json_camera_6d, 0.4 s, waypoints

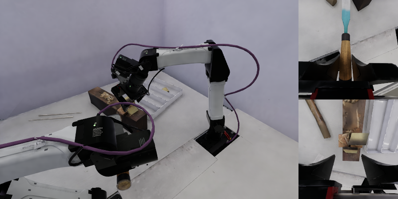R -85 21 752, -41 49 77, 63 -46 63, 86. L -87 197 515, -8 19 98, 96 -25 12, 33. Camera 633, 0 -80 -60
{"right": {"position": [-0.085, 0.021, 0.752], "rotation": [-0.666, -0.737, 0.120, 0.626, -0.464, 0.627], "gripper": 0.086}, "left": {"position": [-0.087, 0.197, 0.515], "rotation": [-0.264, -0.950, 0.169, 0.962, -0.245, 0.123], "gripper": 0.033}}

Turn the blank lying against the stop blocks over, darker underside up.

{"right": {"position": [-0.087, 0.042, 0.785], "rotation": [-0.724, -0.578, 0.376, 0.667, -0.449, 0.595], "gripper": 0.086}, "left": {"position": [-0.087, 0.197, 0.515], "rotation": [-0.264, -0.950, 0.168, 0.962, -0.246, 0.122], "gripper": 0.022}}
